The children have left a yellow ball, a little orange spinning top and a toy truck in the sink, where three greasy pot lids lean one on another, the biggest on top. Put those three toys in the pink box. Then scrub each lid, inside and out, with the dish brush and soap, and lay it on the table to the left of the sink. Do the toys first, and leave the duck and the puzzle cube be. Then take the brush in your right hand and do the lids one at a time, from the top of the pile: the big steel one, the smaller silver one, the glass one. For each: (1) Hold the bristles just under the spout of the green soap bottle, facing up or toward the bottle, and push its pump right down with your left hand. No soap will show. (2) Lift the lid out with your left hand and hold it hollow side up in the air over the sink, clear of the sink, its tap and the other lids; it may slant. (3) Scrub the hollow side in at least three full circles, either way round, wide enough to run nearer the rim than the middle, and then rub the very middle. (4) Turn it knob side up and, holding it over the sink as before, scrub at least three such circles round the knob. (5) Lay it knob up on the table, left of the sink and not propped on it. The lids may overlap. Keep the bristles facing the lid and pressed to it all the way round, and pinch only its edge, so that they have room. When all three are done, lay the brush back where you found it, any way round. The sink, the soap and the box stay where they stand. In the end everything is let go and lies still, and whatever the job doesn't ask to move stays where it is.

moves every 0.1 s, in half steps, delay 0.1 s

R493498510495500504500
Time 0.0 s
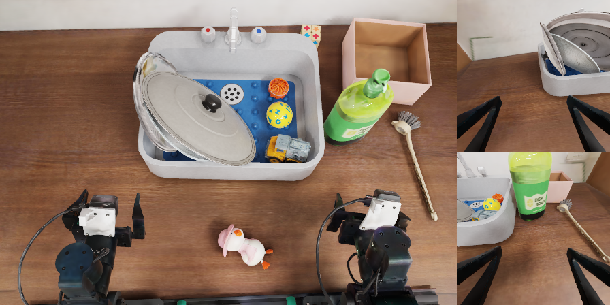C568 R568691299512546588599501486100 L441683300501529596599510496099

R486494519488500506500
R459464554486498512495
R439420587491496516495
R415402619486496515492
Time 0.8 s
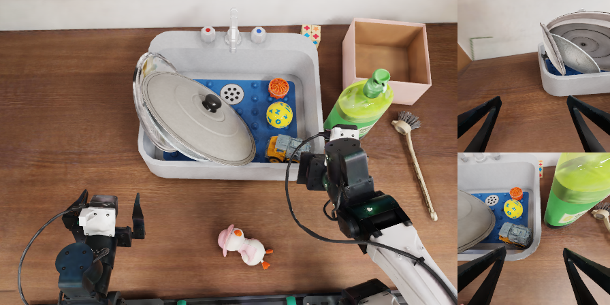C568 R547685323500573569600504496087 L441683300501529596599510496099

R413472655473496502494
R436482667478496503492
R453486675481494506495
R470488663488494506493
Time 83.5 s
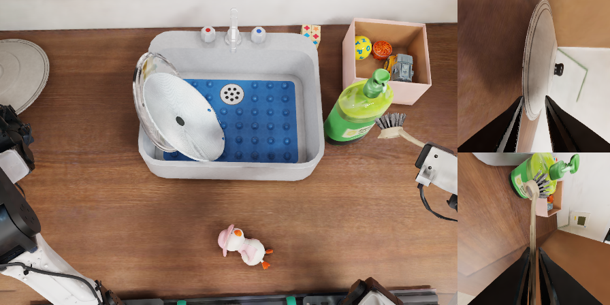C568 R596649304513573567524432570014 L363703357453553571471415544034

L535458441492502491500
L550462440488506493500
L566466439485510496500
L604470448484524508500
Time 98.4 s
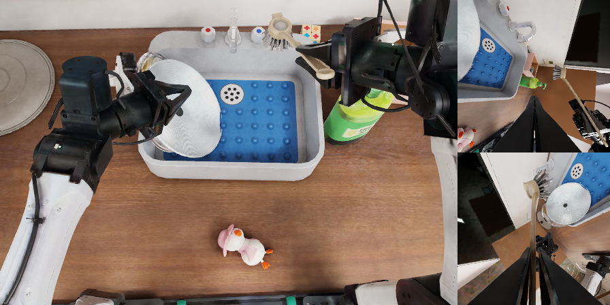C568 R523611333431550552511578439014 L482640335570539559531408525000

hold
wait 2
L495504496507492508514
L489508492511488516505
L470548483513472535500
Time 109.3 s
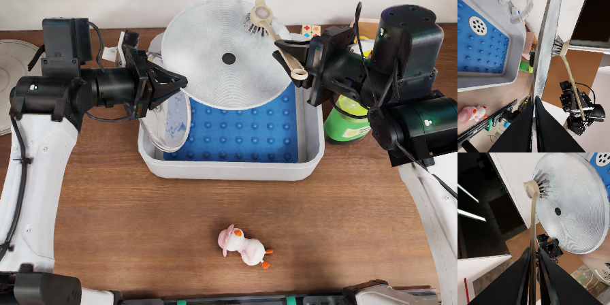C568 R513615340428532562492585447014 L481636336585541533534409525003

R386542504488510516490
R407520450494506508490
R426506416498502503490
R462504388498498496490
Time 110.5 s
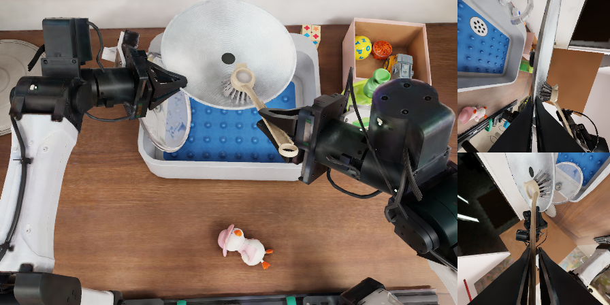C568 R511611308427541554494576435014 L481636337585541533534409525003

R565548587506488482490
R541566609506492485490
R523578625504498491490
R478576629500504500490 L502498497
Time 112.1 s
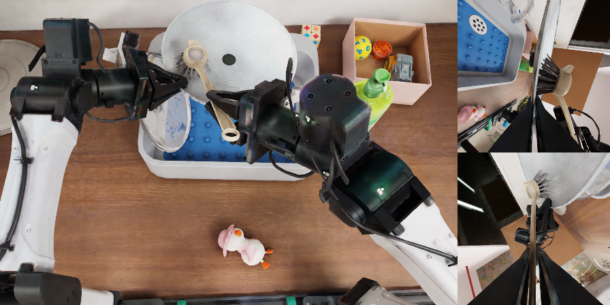C568 R493614314422530555493583445014 L481636336585541533534410526003

R585480451476492495490
R588500499475494494490
R584516531479492492490
R572532564494490485490
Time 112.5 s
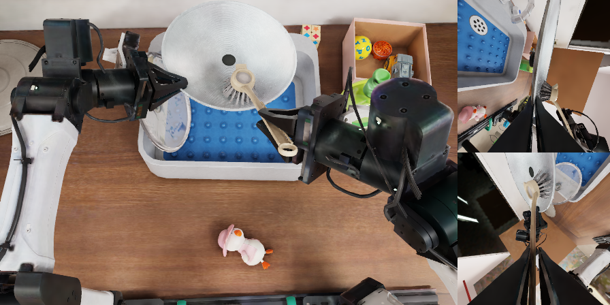C568 R511611308427541554494576435014 L481636336585541533534410525003

R565546587506488482490
R540564610508492486490
R522574624507498490490 L503496500
R476574628502502501490 L504494498
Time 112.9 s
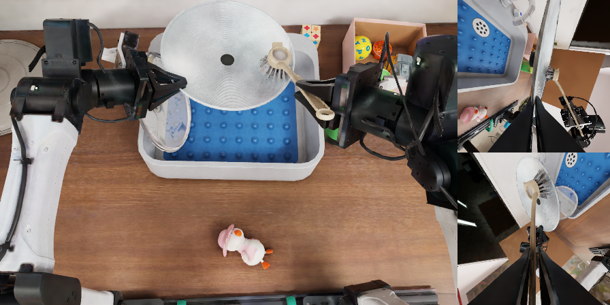C568 R523615323431544557498578438014 L481636337584542534535410525003

R442572619497506510490
R412560594492508517490
R395550573487512520490
R388534528487512520490
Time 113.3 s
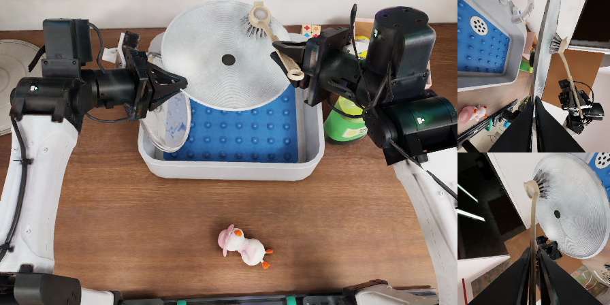C568 R513617341428533562493584447014 L481636336585541533534410525003

R390526497491510518490
R407518450494506511490
R427508415498502503490
R463502387497498498490
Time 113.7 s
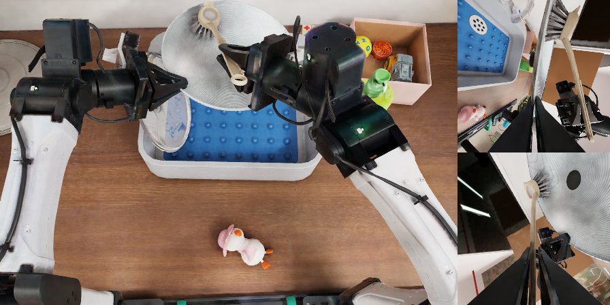C568 R493617336425525561486584448014 L481636336585541533534410526003

R485502374493494492490
R522494384490492490490
R544482395489490492490
R571484429480492493490
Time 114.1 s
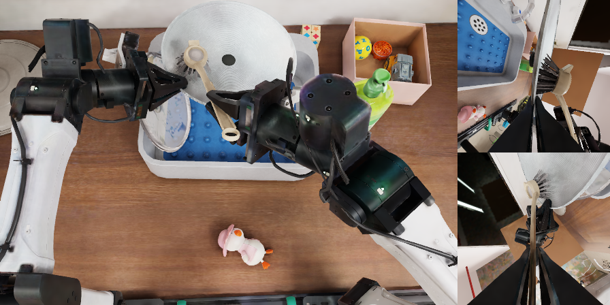C568 R491614316422529556492584446014 L481636336585541533534410526003

R583480450476492495490
R588500496476494492490
R583516530479492492490
R573534565494490485490
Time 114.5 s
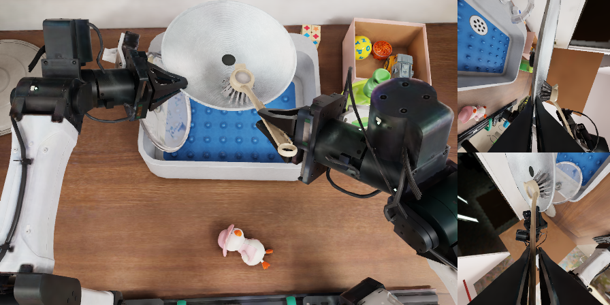C568 R511611308427541554494576435014 L481636336585541533534410526003

R564548588506488482490
R540564610508492486490
R522576624504498491490
R476574628502504501490 L501496498
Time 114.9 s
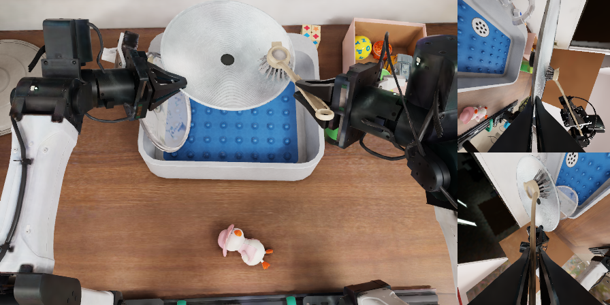C568 R523614323430543557498579438014 L481636337584542534535410525003

R444574621496506509490
R413562595490510517490
R395552576486512522490
R387538530487512520490
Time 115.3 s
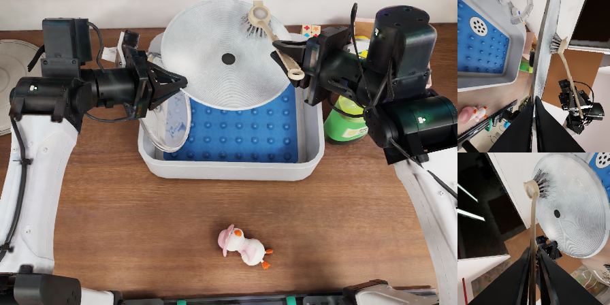C568 R513617341428532562493585447014 L481636336585541533534409525003

R390528497490510517490
R407524447493506510490 L499504502
R424518412498502503490 L499506502
R454498408494494495490 L499504502
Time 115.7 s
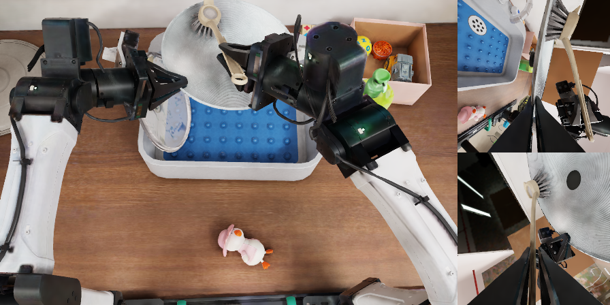C568 R494617336425525561486585448014 L481635336585541533534409525003

R470478420492488491490
R488484463493492492490
R488490486497494498490
R491500498
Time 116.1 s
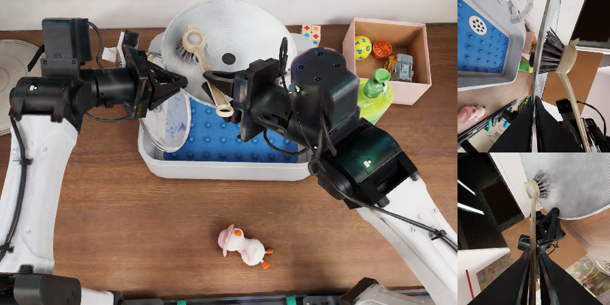C568 R490614324423530557491583445014 L481635336585541533534409525003

R490502500
R490500500
R490502500
R492502501
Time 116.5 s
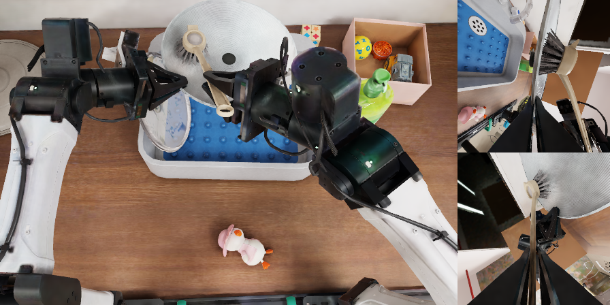C568 R490613324423529557491583445014 L481635336585541533534409525003

R492506501
R492508501
R494506501
hold
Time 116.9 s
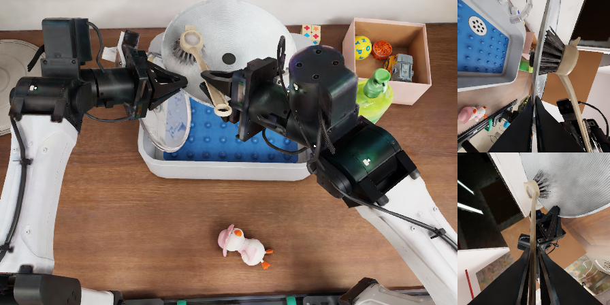C568 R489613324422530556492583445014 L481635336585541533534409525003

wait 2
R502520474
R505538446501498496490
R535546431490496493490
R565546431480496490490
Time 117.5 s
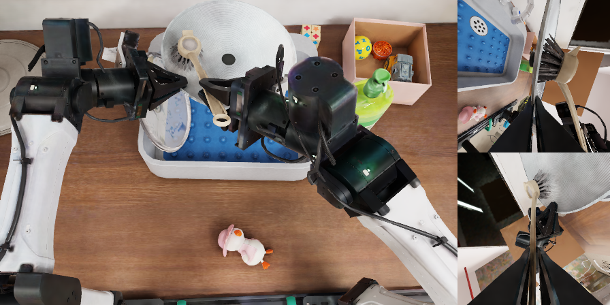C568 R488614321422529555493584446014 L481636336585541533534410525003

R581530466475496494490
R584518496477496498490
R560532540481500498490
R538546566487502498490 L501496498
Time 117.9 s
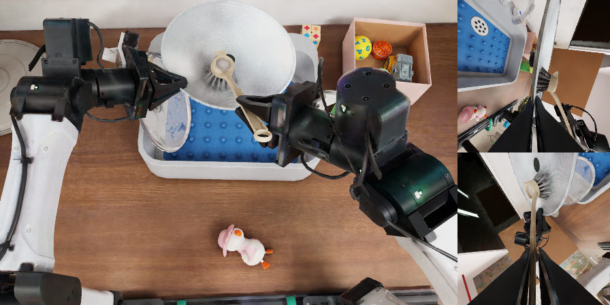C568 R501615314424536554495580440014 L481636337585542533535410526003

R500554573492504497490
R477554568497506498490 L502496497
R469546541496506499490 L504494495
R470542523494506498490 L502494497
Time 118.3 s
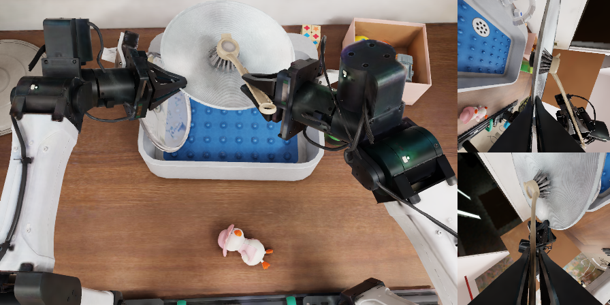C568 R504617325424535555494580440014 L481637337584542534535410526003

R506528499491506498490 L502496497
R535518484490504500490 L502496497
R553512480488504499490
R561506476490502497490
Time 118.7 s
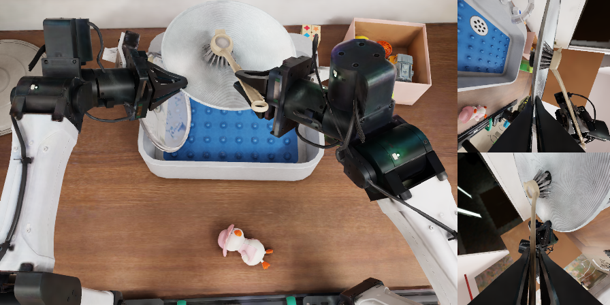C568 R501617326424533555493581442014 L481636336585542533534410526003

R537512491492502497490
R514518505491504498490
R480534510490506500490
R458550513487508500490
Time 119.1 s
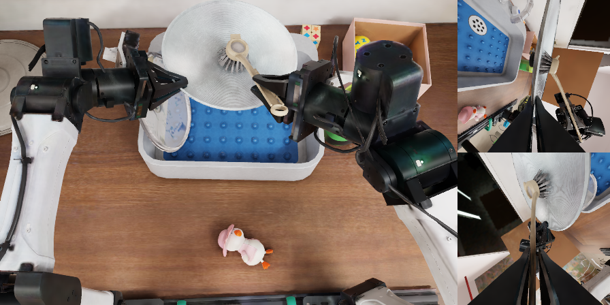C568 R507617324424535555494580440014 L482636336585541533534409525003

R456550509488506499490
R466550505490506497490
R505542506487504498490
R532536507487502498490
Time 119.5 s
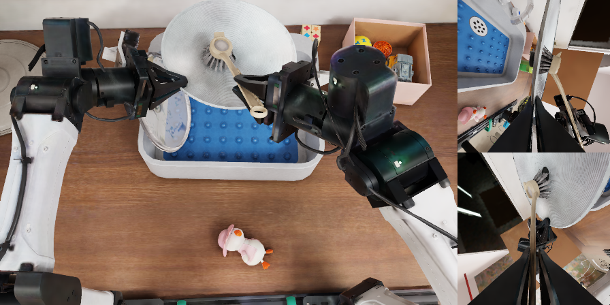C568 R500617324423533555494582442014 L481636337585541533534409525003

R535514514487504498490
R527494518488504499490
R516458515491504498490
R515432514494504501490
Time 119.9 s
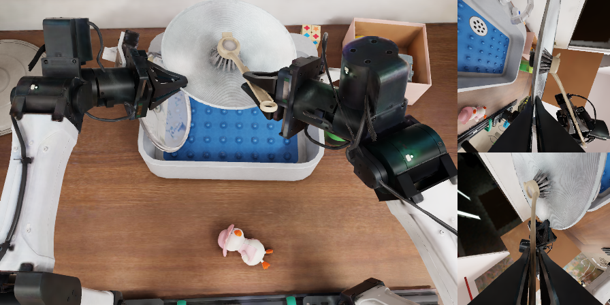C568 R504616325424537554494579439014 L481636337585541533534409525003

R528436503504506501490 L494504498512500511497
R538452496512510501490 L490510497523500520498
R567468491513518492490 L487520498550506540497
R594462486517524488490 L486532502572510557498
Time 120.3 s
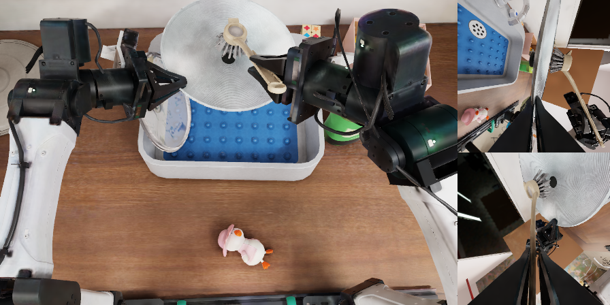C568 R507609327426538555494578438014 L481635335584542535537409518003

R623442483525532484490 L484538508595516574498
R639430482530536483490 L479542512604518584497
R625440484526532485490 L472542514606518588497
R604454486521528486490 L469540514605518590497
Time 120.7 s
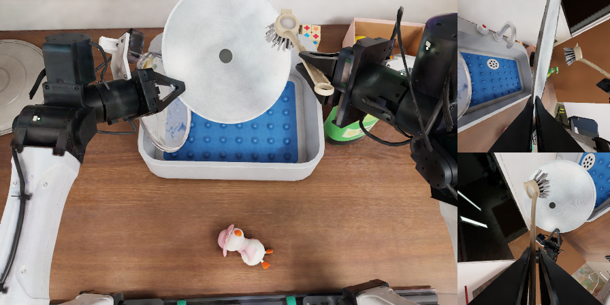C568 R525602325437538568490583445014 L480637334574545550563427472003

R566474489512520491490 L470538513602516590497
R542486491506514495490 L472534511600514590497
R526492492504508498490 L474532511598512592498
R519492492504508498490 L476530509597510594497
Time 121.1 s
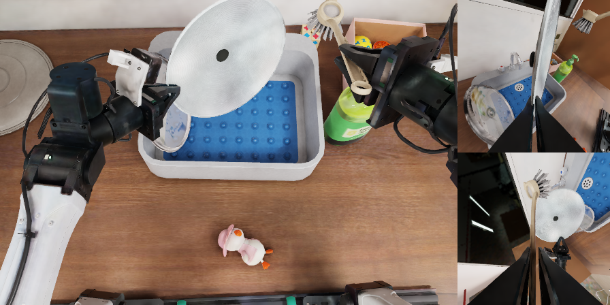C568 R535598324445537575489586450014 L477639334564538567576483437003

R514490491504506498490 L480528510596508595497
R513490490 L482528511593504596498
R508496496503502500490 L486524515590500596497
R505502504500498500490 L490526517590496596497
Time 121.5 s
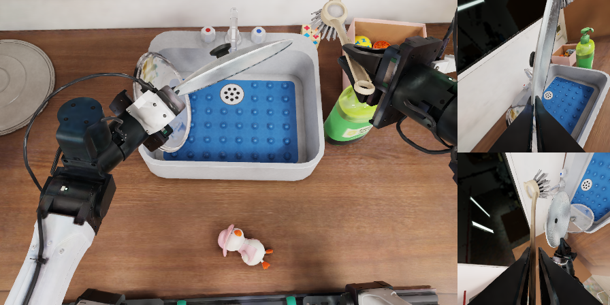C568 R535598324446537576489586450014 L477639334558521579563550441003

R492512514495484506490 L496534525589490595497
R479522527489468512490 L500544530584484594498
R471526535486450519490 L502540527575478579497
R467522537485436526490 L501540526567474568498
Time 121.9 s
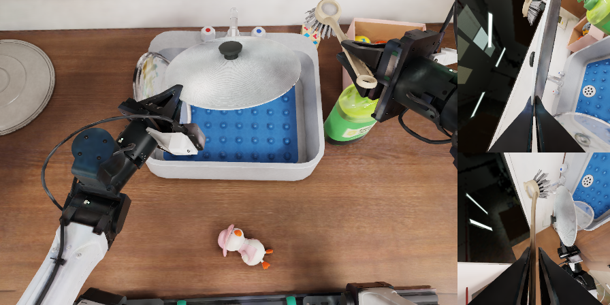C568 R535599326442537572489585448014 L479638335555500583535591477003

R472516534488438526490 L499536522541478541498
R476510532492444524490 L498534519520484520498
R480510523492464517490 L490522523505486506497
R487514518491482508490 L484508525500486500498
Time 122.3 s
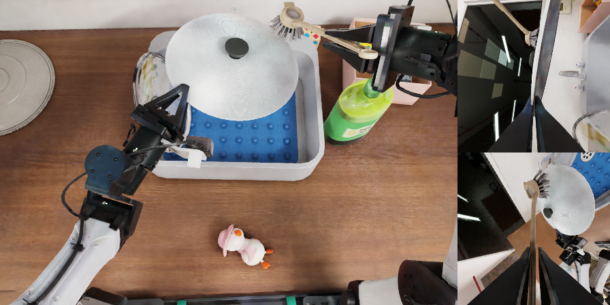C568 R532606336420537547496575434014 L481637335554484583511599512003

R494506505495492504490 L482510524496486499498
L485510524494488498498
L486510522495488496498
L486510522495488496498
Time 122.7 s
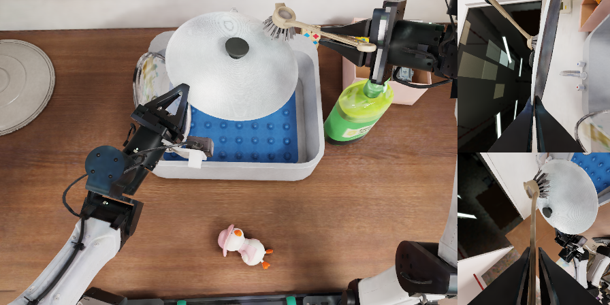C568 R531607338418537543498574433014 L481637335554483583510599513003

R499504502 L486510522495488496498
R499504502 L486510522495488496497
L487508520495488496498
L489502514497490498498
